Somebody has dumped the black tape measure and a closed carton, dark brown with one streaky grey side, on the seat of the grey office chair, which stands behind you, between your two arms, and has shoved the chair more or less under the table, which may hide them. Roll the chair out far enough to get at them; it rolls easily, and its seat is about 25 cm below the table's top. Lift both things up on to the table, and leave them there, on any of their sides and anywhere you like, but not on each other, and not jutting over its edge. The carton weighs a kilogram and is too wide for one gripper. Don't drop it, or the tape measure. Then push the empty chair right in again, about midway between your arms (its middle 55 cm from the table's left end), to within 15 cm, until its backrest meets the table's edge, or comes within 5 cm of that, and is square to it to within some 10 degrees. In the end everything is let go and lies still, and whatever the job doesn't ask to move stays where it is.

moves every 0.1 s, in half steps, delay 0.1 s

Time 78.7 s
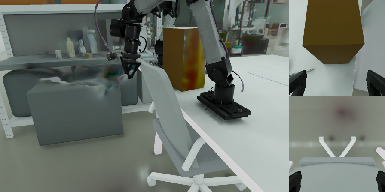C521 R482553456485599495479501598089 L528497515529571436409500459071

R472352485496502510500
R493366481493502505500
R509388481492504501500
R516434478490504496500
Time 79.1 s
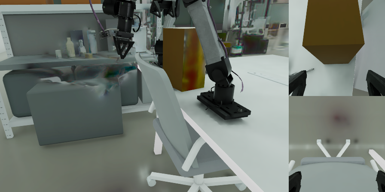C521 R476532457480598498478498598089 L528497515529571436409500459071

R516466478490504496500
R511484482490502498500
R504484487493502503500
R497478491497502508500
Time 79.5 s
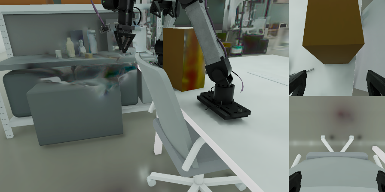C521 R478528455486599495479502598089 L528497515529571436409500459071

R493474495498502512500
R493474495498502512500
R495476495500502510500
R496478497501502508500
